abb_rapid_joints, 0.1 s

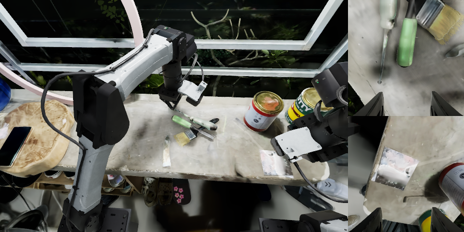R joints 11 66 66 -80 0 -102, 197 -259 194, 17 4 -99, 90 40 17, 47. L joints -30 131 127 -85 2 81, 380 72 133, -1 -4 -100, -93 36 -1, 46. Camera -17 33 629, 56 7 -83, 6 -100 -4
T_ROB_R: MoveAbsJ [11.5,66.4,66.2,-80.0,-0.1,-102.2], vmax, fine, tool0;
T_ROB_R: g_MoveTo 46.7;
T_ROB_L: MoveAbsJ [-30.0,130.6,126.6,-85.2,2.3,81.1], vmax, fine, tool0;
T_ROB_L: g_MoveTo 46.2;

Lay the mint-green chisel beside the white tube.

T_ROB_R: g_MoveTo 47.7;
T_ROB_L: MoveAbsJ [-31.2,132.1,123.7,-82.7,0.7,87.5], vmax, fine, tool0;
T_ROB_L: g_MoveTo 45.1;
